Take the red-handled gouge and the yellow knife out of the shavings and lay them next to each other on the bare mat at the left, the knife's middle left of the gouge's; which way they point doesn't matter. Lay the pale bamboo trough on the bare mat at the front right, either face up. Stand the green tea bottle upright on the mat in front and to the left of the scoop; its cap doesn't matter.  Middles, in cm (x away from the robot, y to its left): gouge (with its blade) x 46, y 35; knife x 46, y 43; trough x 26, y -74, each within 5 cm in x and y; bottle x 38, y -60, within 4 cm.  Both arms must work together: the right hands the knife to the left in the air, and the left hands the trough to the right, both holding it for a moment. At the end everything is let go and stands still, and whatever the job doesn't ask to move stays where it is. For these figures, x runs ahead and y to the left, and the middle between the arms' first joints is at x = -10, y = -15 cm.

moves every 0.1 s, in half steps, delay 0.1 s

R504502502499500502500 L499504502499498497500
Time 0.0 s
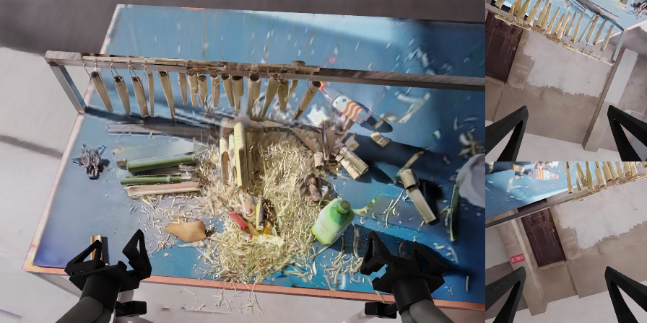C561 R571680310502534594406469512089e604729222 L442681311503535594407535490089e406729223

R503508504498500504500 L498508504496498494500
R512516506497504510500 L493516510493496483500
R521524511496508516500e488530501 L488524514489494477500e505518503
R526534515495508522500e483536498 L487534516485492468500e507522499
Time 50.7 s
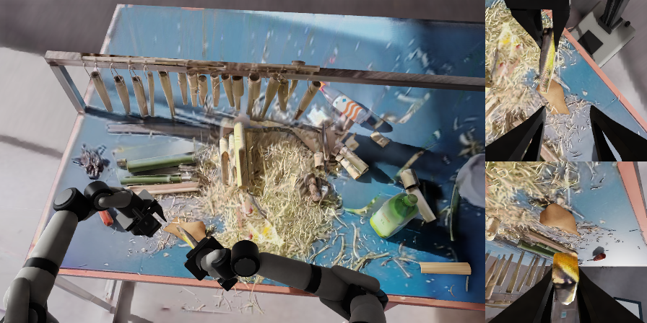C561 R468770334465576555429517432022e568733291 L445753341545587480432519429049e407688269

R481494488504492500490e487510500 L516486495496498495500
R483496489502492501490e487510498 L512488495496498495500
R485498490499494502490 L509490496
R484494492501496503490 L508492497
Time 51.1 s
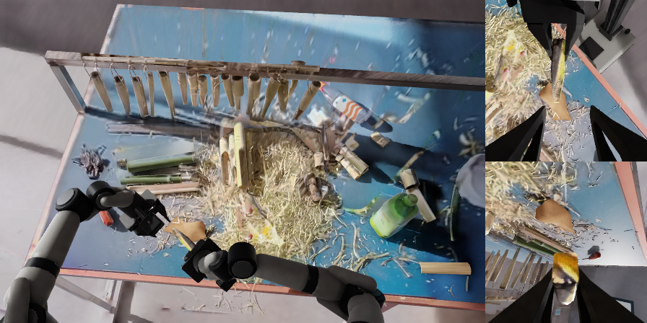C561 R466769332463575555433519429022e567734291 L448751340548585478433519428049e407687269

R486496493502496501490 L511492497497498496500
R488498492 L507492499
R492500494 L503494499
R494502495 L500496500
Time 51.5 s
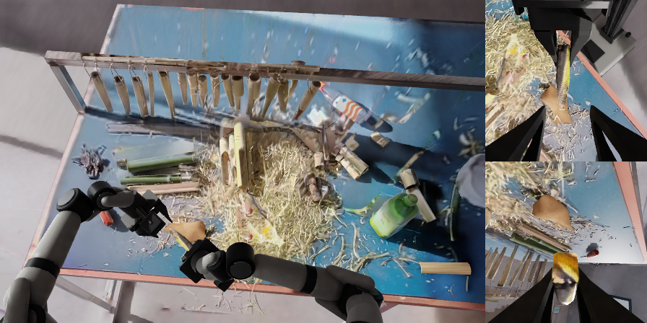C561 R465768332462575555433519428022e566734291 L449750339550584478434520427049e407687269

R494502495
R494500495
R494500495
R494502495
R494502495
R494500495
R494500495
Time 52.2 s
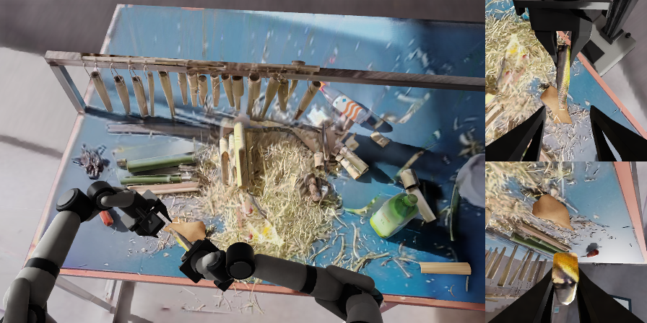C561 R464768332462574555433519428022e566734291 L449750339550584478434519427049e407687269

R494500495
R494502495
R494502495
R496502495
R497502496
R497502496
hold
R497502496
R497502496
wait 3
L505508498
L511516497
L520536492
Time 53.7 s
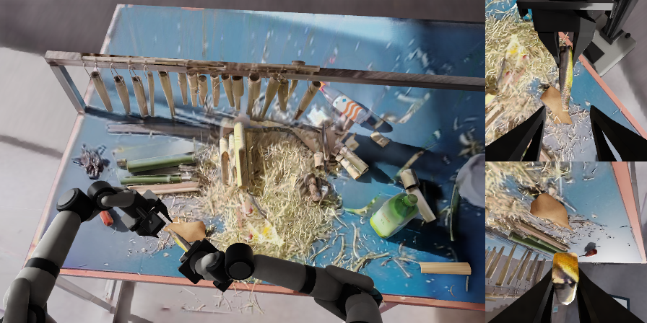C561 R464768331462574555434519428022e566734291 L450750339550584478434520427049e407687269

L523550489
L518540491
L513534491
L514530494
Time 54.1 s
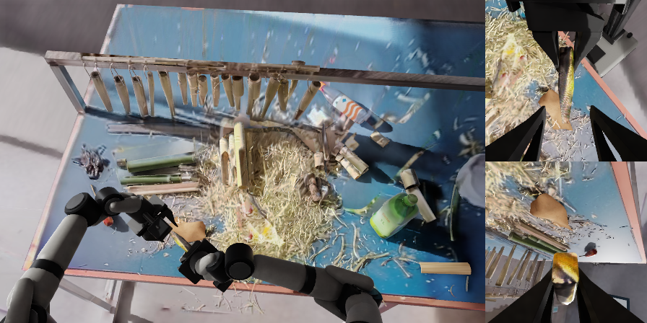C561 R464768331462574555434519428022e566734291 L453756338549584478435519427049e407688269

L516532490
L513530491
L509520496
L506518496
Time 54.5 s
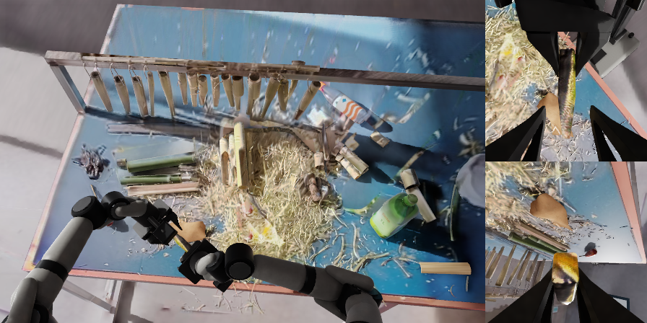C561 R464768331462574555434519428022e566734291 L455759337549584478435519427049e407689269

L509520496
L510524494
L510522494
L507518495
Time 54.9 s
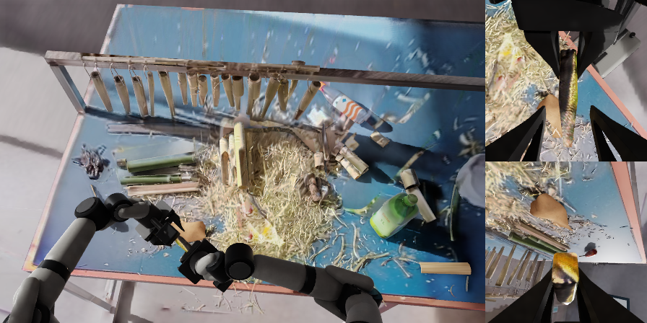C561 R464768331462574555434519428022e566734291 L456762337549584478435519427049e407690270

L505516494
L505514496499502502460
L503512495499502502460
L502510496499502502465
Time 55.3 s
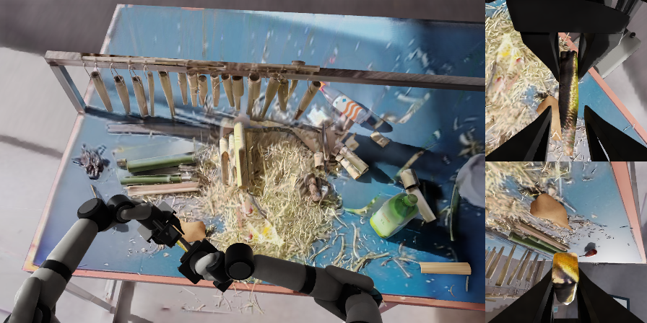C561 R464768331462574555434519428022e566734291 L457763336549584478434519427021e407690270

L499508497499500502480
L499508497500500500480
L501508498500500500480
L502508496
L502508496
L502508496
L502508496
L502508496
L501508498
